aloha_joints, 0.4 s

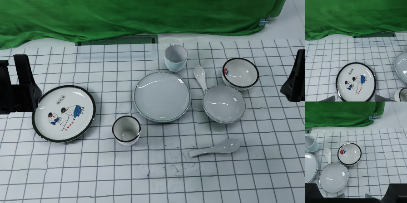R joints -1 78 74 -43 -2 2, 348 -297 215, 69 2 -72, -2 -100 -5, 40. L joints -1 73 76 -44 1 0, 336 287 241, 75 -3 -66, -3 -100 1, 74. Camera 93 19 676, 45 -1 -89, -2 -100 0
[-0.017, 1.268, 1.321, -0.776, 0.017, -0.004, 1.00, -0.022, 1.360, 1.299, -0.753, -0.034, 0.035, 0.54]

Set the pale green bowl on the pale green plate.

[-0.017, 1.268, 1.321, -0.776, 0.017, -0.004, 1.00, -0.049, 1.553, 1.286, -0.727, -0.166, 0.127, 0.48]
